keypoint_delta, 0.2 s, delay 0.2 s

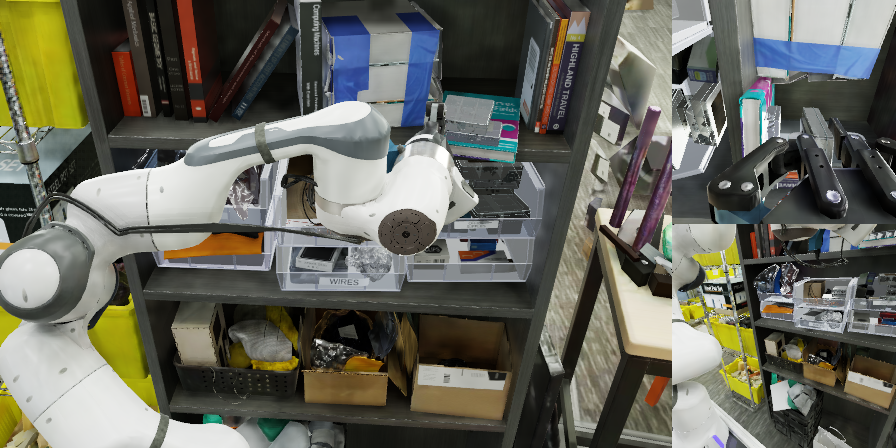R 173 435 950, 27 1 96, -2 -100 1, 22. Camera 1285, 0 56 83, 100 0 0

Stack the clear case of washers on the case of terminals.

R517505512504477499506520498
